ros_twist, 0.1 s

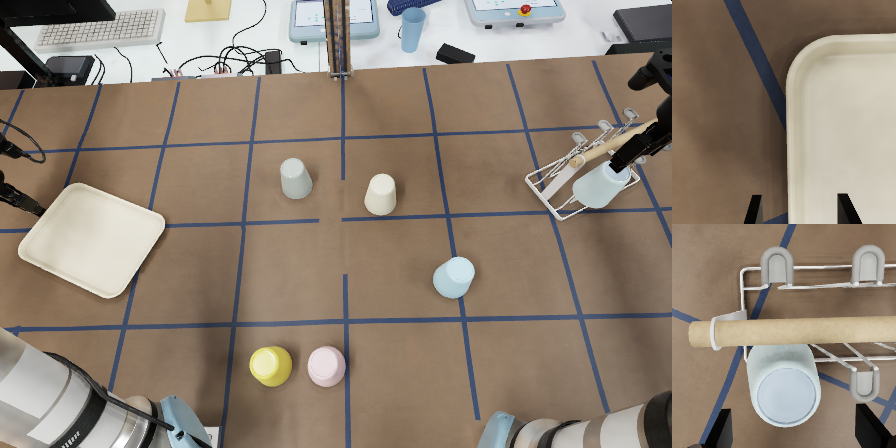R 564 -550 194, 0 0 -100, 42 -91 0, 78. L 589 733 58, 1 0 -100, -40 -92 -1, 47. Camera 181 -22 795, 42 4 -91, -2 -100 -5

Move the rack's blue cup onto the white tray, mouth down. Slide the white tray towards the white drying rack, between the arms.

right_twist: {linear: {x: -0.002, y: 0.001, z: -0.049}, angular: {x: 0.00, y: 0.00, z: 0.00}}
right_gripper: {position: 0.078}
left_twist: {linear: {x: 0.002, y: -0.002, z: -0.035}, angular: {x: 0.00, y: 0.00, z: 0.00}}
left_gripper: {position: 0.037}
